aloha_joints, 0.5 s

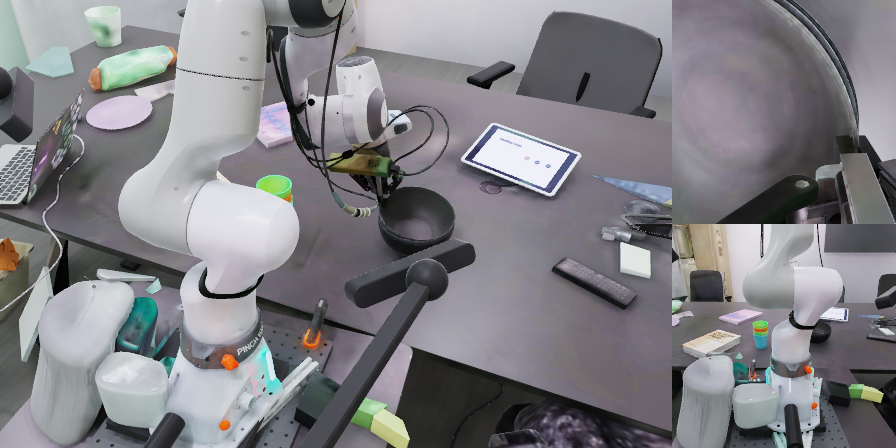R joints -2 21 -9 -132 -21 160 17, 543 -110 97, 11 -19 -98, 13 98 -18, 4. Camera -571 -378 899, 75 26 -61, 33 -95 0
[-0.026, 0.371, -0.154, -2.304, -0.375, 2.794, 0.297, 0.05]

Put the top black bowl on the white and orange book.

[-0.010, 0.130, -0.095, -2.317, -0.315, 2.543, 0.269, 0.00]
